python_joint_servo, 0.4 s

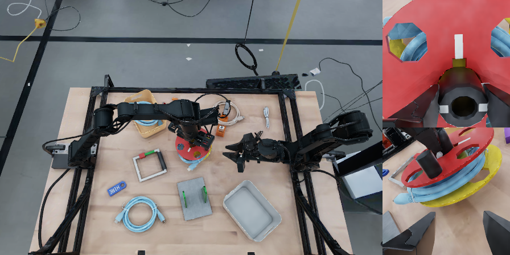R joints 1 85 5 58 13 32, 33 -137 85, 22 91 -35, 83 -36 -43, 36. L joints 10 128 111 -66 2 -51, 71 1 99, -1 -12 -99, -49 -87 11, 34. Camera -301 6 1029, 42 0 -91, 1 -100 0
right.servo_j([0.022, 1.484, 0.095, 1.013, 0.230, 0.567])
right.gripper.move(0.036)
left.servo_j([0.179, 2.231, 1.941, -1.154, 0.026, -0.881])
left.gripper.move(0.034)

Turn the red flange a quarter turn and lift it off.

right.servo_j([0.051, 1.746, 0.209, 1.158, 0.316, 0.131])
left.servo_j([0.171, 2.365, 2.006, -1.205, -0.004, -1.109])
left.gripper.move(0.017)
